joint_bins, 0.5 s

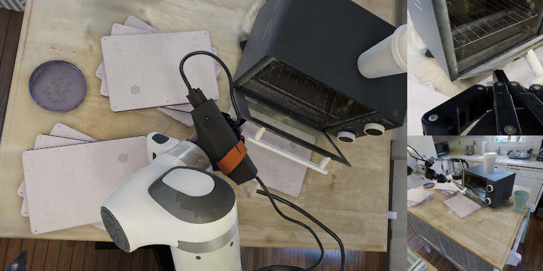R joints 11 9 4 -142 -90 124 -34, 528 -38 144, 48 -73 -49, -84 -55 0, 0. Camera 454 202 735, 7 -26 -96, -3 -97 26

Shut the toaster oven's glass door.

122 136 123 148 128 134 112 1
